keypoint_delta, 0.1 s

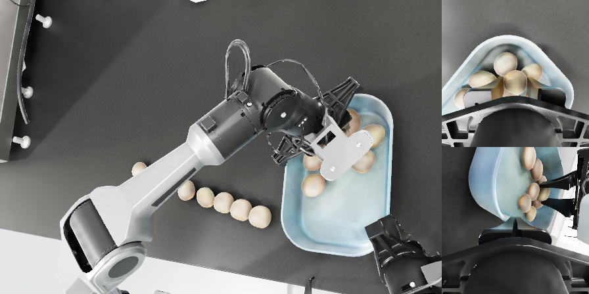R -106 623 49, -31 57 76, -24 -82 52, 0. L -181 651 202, 7 100 6, 81 -9 58, 35. Camera 693, -50 83 26, 86 52 0

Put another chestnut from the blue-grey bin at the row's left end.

R501503499501504496501504497 L494472495494498498523498520
